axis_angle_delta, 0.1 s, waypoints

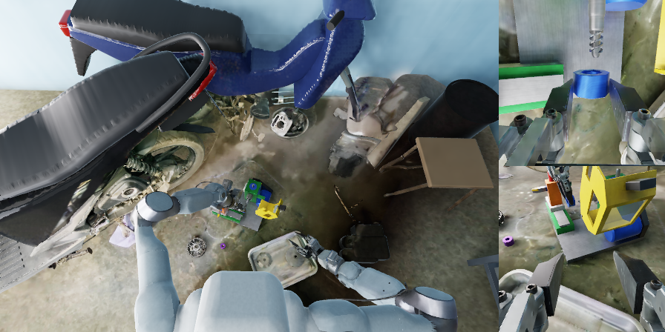R 342 -217 225, 58 69 -42, 77 -64 0, 46. L 498 28 122, 3 -41 -91, -32 -87 38, 30. Camera 58 -6 1557, 44 0 -90, 2 -100 1

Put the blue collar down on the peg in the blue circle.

right position: 0.0 0.0 0.0; rotation: 0.43 0.88 -0.22 0.2; gripper: 4.6
left position: 0.2 -0.1 3.2; rotation: -0.26 -0.97 0.01 7.4; gripper: 1.7
